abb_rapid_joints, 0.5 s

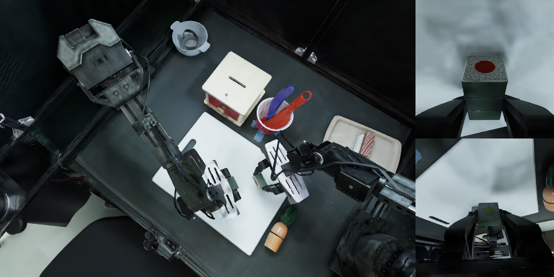R joints -11 4 30 27 50 92, -17 -99 76, -33 18 -93, -48 -88 0, 37. L joints -17 36 -10 25 62 89, -70 -42 32, 34 -17 -92, 48 87 1, 35. Camera -126 -11 703, 18 15 -97, 59 -80 -2
T_ROB_R: MoveAbsJ [-11.1,3.5,29.9,26.7,50.4,92.5], vmax, fine, tool0;
T_ROB_R: g_MoveTo 36.8;
T_ROB_L: MoveAbsJ [-17.0,36.0,-10.0,25.2,62.1,89.2], vmax, fine, tool0;
T_ROB_L: g_MoveTo 35.2;

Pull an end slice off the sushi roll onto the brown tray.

T_ROB_R: MoveAbsJ [-22.2,-8.4,43.5,27.2,52.8,83.2], vmax, fine, tool0;
T_ROB_R: g_MoveTo 0.0;
T_ROB_L: MoveAbsJ [-17.5,35.7,-9.6,25.3,61.8,89.1], vmax, fine, tool0;
T_ROB_L: g_MoveTo 0.0;
